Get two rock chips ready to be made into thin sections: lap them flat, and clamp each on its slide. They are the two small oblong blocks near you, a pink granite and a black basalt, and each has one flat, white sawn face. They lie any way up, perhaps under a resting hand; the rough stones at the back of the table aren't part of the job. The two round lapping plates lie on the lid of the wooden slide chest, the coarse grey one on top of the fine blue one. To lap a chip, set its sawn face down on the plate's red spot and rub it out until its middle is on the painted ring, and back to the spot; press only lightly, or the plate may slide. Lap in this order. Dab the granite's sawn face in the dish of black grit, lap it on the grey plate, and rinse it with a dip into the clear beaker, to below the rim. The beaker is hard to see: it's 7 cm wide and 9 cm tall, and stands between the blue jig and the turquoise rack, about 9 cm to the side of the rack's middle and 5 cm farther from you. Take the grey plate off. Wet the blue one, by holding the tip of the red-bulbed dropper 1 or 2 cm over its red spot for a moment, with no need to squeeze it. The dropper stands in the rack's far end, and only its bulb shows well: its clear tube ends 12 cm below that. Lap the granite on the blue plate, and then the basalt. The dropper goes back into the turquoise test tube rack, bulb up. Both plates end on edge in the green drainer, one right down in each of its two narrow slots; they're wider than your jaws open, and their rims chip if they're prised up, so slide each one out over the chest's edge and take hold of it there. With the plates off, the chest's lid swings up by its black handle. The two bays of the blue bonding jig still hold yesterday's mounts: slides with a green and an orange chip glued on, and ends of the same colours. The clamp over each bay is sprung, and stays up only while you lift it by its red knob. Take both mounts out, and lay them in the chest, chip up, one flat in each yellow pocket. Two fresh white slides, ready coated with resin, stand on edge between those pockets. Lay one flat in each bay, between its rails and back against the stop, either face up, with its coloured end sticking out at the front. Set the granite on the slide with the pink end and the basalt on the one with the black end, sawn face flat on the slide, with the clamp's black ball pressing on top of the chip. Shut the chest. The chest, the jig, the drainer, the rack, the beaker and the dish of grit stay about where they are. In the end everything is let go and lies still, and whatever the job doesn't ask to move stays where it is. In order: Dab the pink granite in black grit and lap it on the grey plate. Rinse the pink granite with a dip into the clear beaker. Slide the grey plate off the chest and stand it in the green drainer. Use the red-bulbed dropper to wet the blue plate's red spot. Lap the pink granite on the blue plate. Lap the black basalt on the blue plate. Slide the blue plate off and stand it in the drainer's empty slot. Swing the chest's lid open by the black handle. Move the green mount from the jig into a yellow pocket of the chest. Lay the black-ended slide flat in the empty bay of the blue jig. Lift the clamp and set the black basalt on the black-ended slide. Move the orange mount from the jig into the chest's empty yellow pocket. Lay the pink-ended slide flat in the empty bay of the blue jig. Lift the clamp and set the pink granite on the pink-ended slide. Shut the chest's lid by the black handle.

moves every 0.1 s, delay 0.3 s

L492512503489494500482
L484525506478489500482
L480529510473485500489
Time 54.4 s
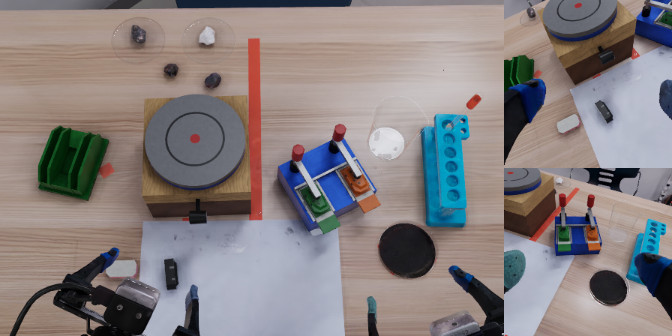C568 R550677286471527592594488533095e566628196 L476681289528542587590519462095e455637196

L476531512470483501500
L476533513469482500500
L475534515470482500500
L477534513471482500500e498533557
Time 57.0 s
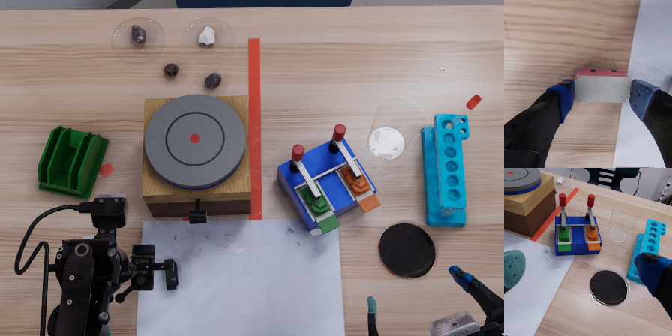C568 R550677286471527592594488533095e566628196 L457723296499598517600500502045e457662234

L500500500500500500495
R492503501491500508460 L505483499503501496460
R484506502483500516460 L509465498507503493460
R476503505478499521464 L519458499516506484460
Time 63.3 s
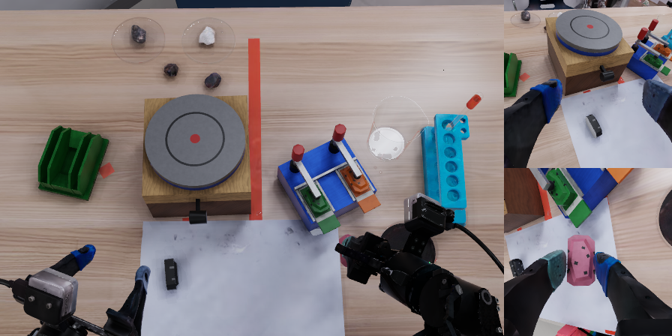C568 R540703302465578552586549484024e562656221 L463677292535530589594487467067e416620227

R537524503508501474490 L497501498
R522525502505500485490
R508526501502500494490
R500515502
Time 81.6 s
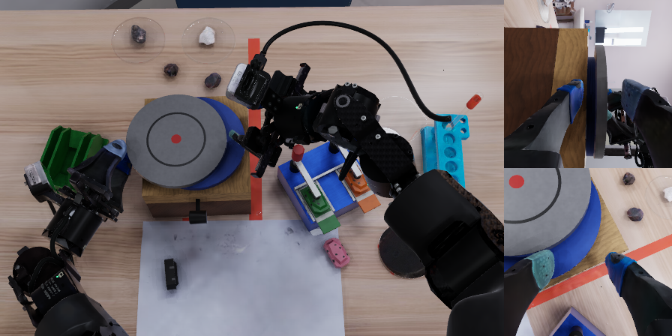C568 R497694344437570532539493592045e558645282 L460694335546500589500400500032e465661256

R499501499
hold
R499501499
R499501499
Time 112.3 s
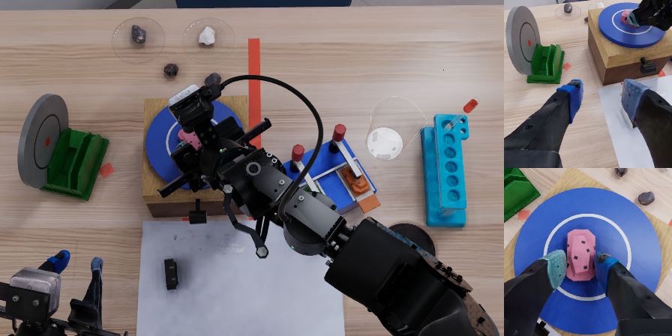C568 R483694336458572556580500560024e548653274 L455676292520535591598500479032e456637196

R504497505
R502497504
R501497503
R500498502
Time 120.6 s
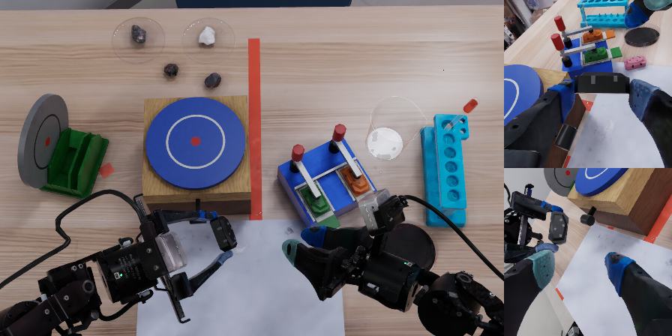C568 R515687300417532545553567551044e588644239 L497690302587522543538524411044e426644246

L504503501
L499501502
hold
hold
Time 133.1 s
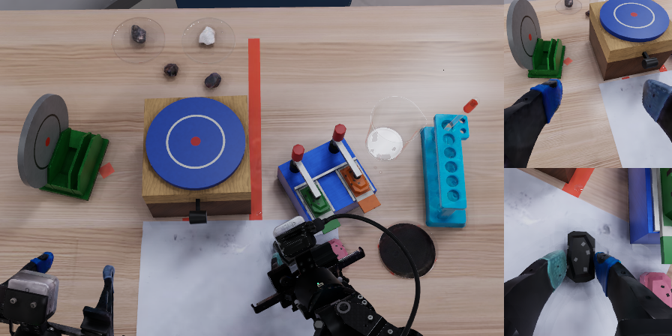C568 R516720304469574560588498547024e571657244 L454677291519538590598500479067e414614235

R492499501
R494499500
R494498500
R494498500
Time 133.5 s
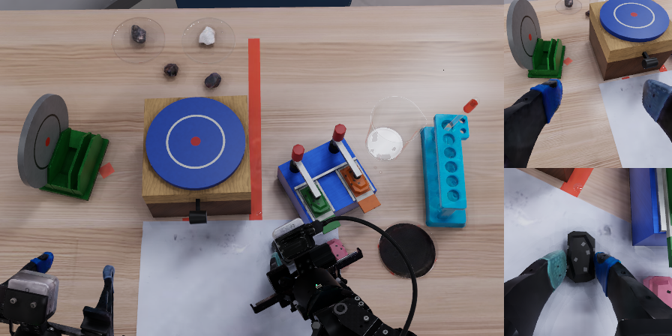C568 R516722305469572562588498547024e570658244 L454677291519538590598500479067e414614235

R494498500
R494498500
R496499500
R498499501
R499498501
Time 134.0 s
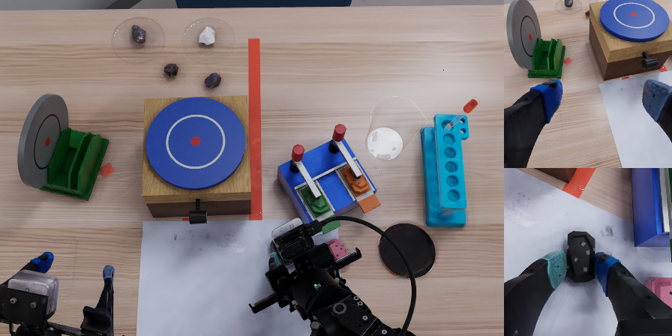C568 R515722305468572562588499547024e569658244 L454677291519538590598500479067e414614235

hold
R499499501500500500522 L502495518499499488464
R499499501500500500522 L503490536497497475464
R503485494500499500518 L504485552499496467476
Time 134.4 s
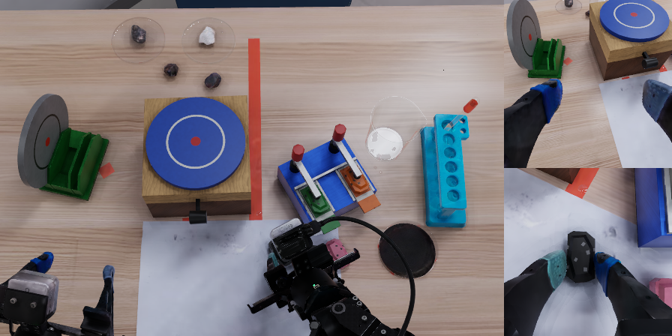C568 R514722305468572562588499547024e569658244 L454677291519538590598500479067e414614235

R506470488500498500500 L504486557499496464494
R505456503501492499500 L504489559499495463500
R500450521502485499500 L504491560499494463500e541583474
R497442538505482500500 L504504549498494462500e567597476
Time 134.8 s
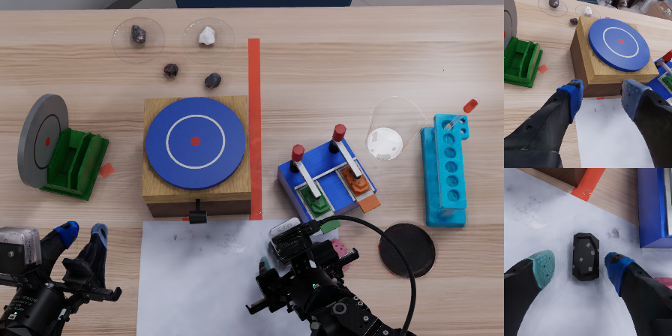C568 R514718303466572560588501548044e571657244 L457675304530535589591462484032e415618234

R499442542506482499500 L500515538498492459500
R499448547505480499500 L498535521496492457500
R499455552505479498500e497490540 L498545508496492457500
R500476560505480498500e484493544 L499550502495493461500
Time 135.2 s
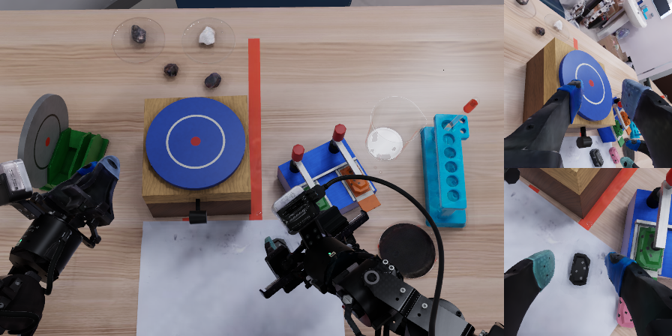C568 R513701309455573552576500565044e579651250 L460675322539521590562422491032e431644227

R495494563504480499500 L501547503495493465500e552511552
R497513556502484498500 L504527515498495479500
R500521549502488498500 L509510525500497490500
R499526527500494498500 L509499519
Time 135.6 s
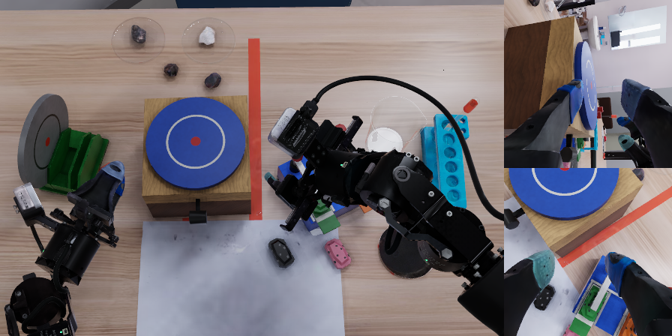C568 R511687328441570539551496586044e577647266 L460691325540504592514401499032e462663236

R498527510499499498500 L506499508e508498513
R497516502e494496508 L503501501e508499507
R500507500e500495505
R503499503 L502498502
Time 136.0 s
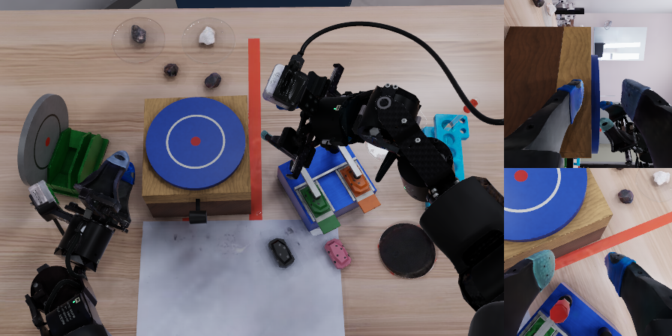C568 R509694344436570532538493592044e566645279 L461696331537500593501400499032e467663248

R504499503 L503499501
R504500502 L502499501
R503500502 L502500501
R502500501
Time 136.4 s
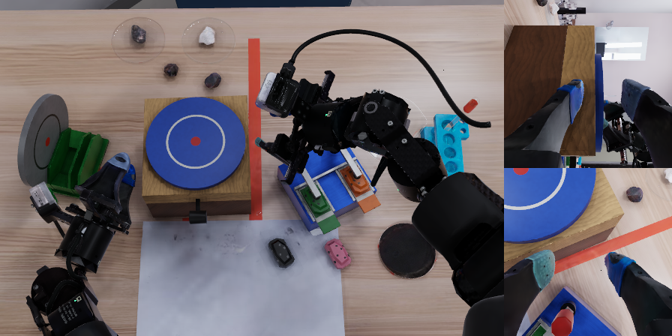C568 R507697343436570530537494593044e564644281 L461696331536500593501400500032e468663249

hold
hold
hold
hold
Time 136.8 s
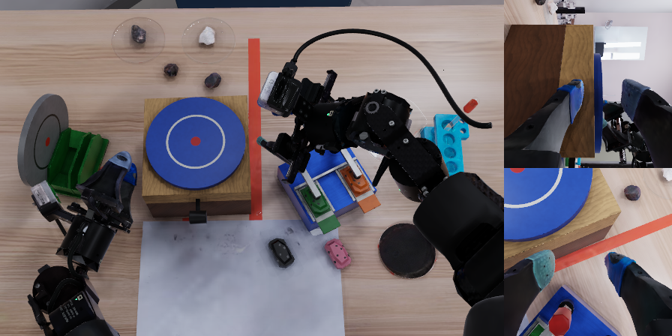C568 R508697343436570531537493593044e564644281 L462696332536500593500400499032e468663249

R493499502 L500500499
R486498503 L499500498500499501500
R479498502 L499500498
R476500498
R476501497 L497501499
R474501497e487497507 L498501499e505499504
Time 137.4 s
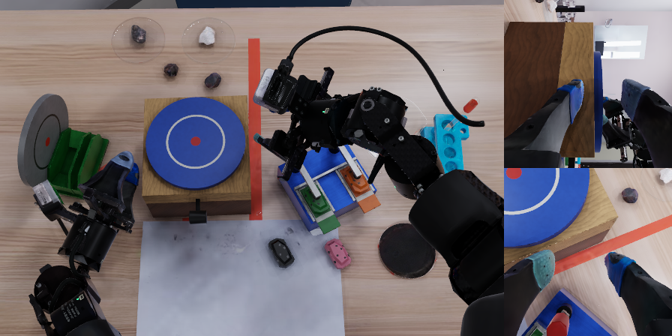C568 R505697344437571532538492592044e563644282 L463696332537499593501400499031e469663249

R475501497e487496507 L498501499e506499504
R478501498 L498499501
R485501498 L499497502
R492501497
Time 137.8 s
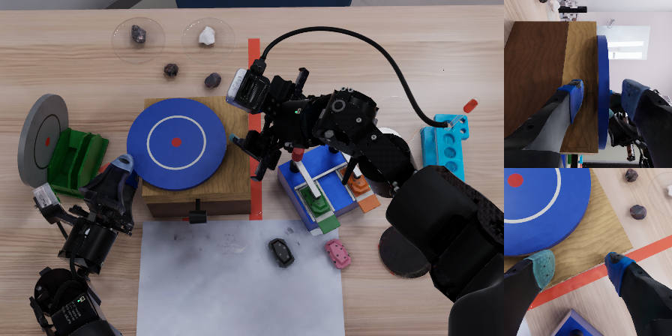C568 R497697344437571532538493592044e558644283 L462697331536501593501400500031e470663249

R498500499
R499501499
R498501499
R498501499
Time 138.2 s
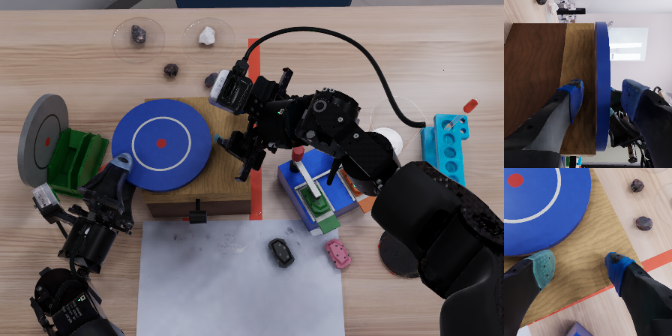C568 R493697344436570532538493592044e555643285 L462696331536500593501400499031e470663250

R498500499
hold
hold
hold
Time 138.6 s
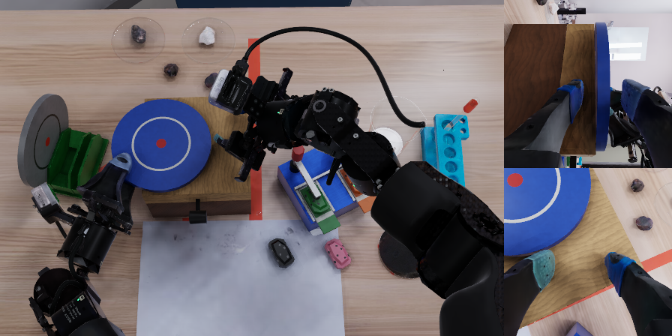C568 R493697344436570531538493592044e556643284 L462696331536500593501400500031e470663250

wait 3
R514490499 L500500499499500500469
R529480499 L500501499499500499469
R546475489502508502500 L499501499499500500483
R552475477504515504500 L499501499500500500492
R549482459506518507500 L487493499500500500492
R546488452507520508500 L475485499500499500492
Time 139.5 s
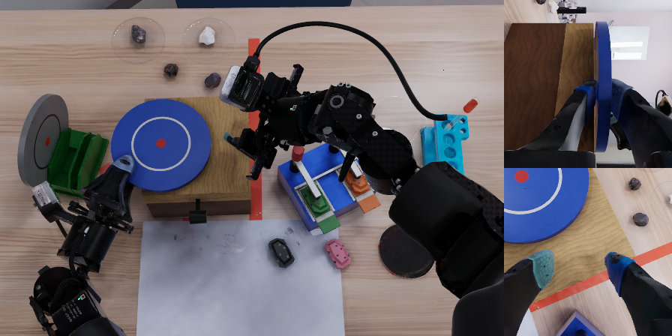C568 R499691343436570533539493592044e563643281 L462696331536500593501400500009e471663250

R546491449507520508500 L468468500500501510492
R546490450506520507500 L470456500499505518492
R547491450506521507500 L482454501498510529492e492501494
R547491450506521507500 L490459502497511535492e487500494
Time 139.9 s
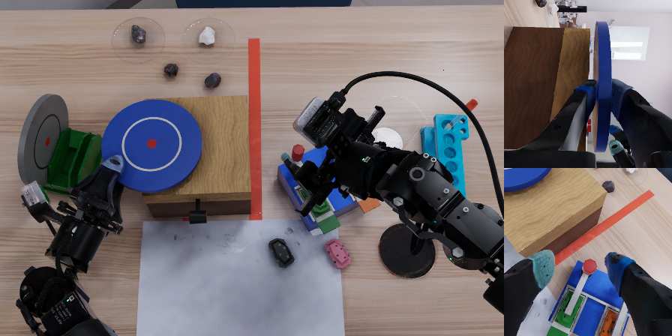C568 R519685330443560555564491576044e585641262 L457693330537503593501400503009e469663249

R547494448504520507500 L497461502497512536492
R548494449504520507500 L498462502498512536492
R544496453504519505500 L499464504498512536492
R540497457503517504500 L498465506497512536492e458491504
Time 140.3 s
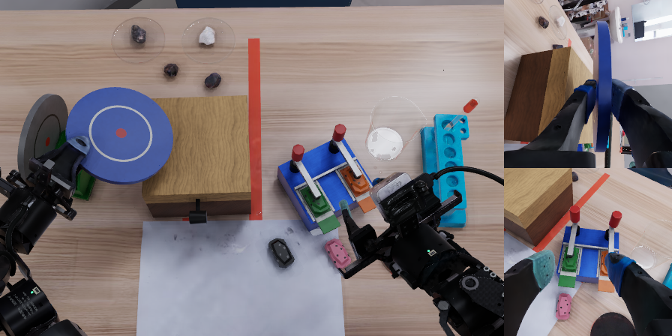C568 R539680312457548577585493552044e598628244 L450678331543524587540408506009e465663247

R530499466502512503500 L495467510498512535492e451485510
R524500475501509501500 L492474512498513536492
R513500488500504500500 L492493514496512536492
R505501495 L491506516497512536492
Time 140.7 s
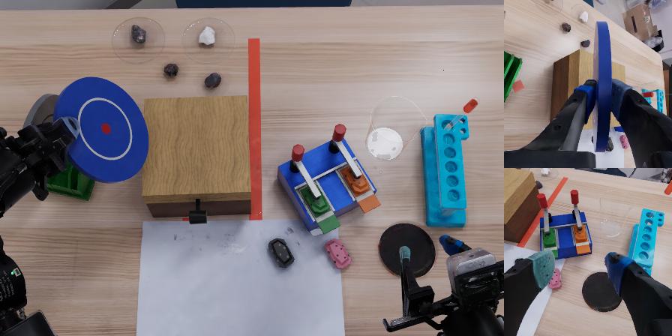C568 R556677296476538589596499527044e601615241 L449667331538552577579439502009e453661248

R502500500 L494520510496512534492e476484505
L496527506496511532492e480487501
L498531502496509526492
L500530502497507518492
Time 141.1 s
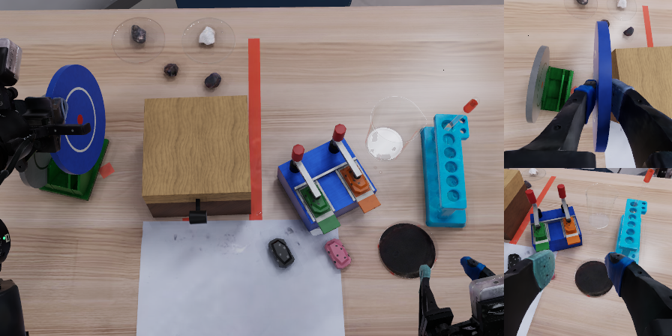C568 R560677292481537591598500521044e601613242 L445667336519571567598484489009e441655253

L500523502499504509492
L501520501
L501511501
L501504500
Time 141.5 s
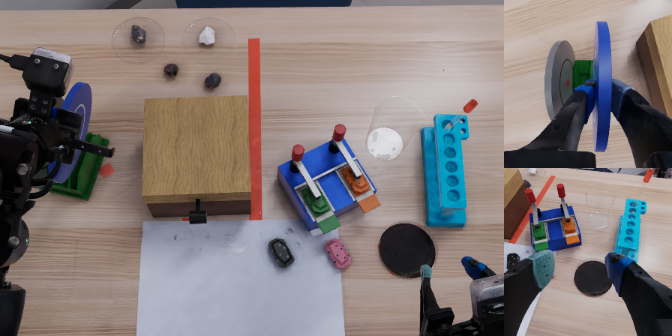C568 R561677292481537591598499521044e601613242 L444678336502578562596515478009e437653253

hold
hold
hold
L501502502
